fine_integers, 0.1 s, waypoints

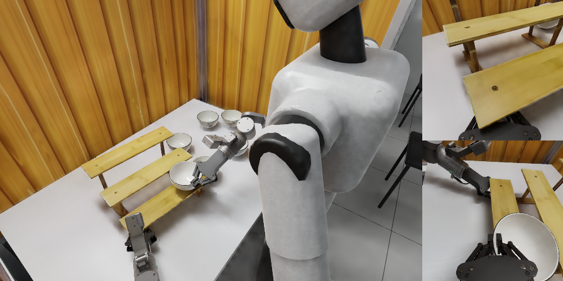R 293 104 133, 25 83 -49, 97 -18 18, 6. L 370 294 32, 80 -47 -37, -50 -86 0, 15. Camera -71 493 734, 47 -63 -62, -80 -60 0
29317,10372,13303,-17192,-15908,-11752,640,36995,29421,3153,23038,-6222,15564,1458

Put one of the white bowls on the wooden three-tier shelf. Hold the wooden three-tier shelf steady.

29205,10289,13126,-17252,-15906,-11689,3062,36920,29513,3232,23070,-6162,15606,19
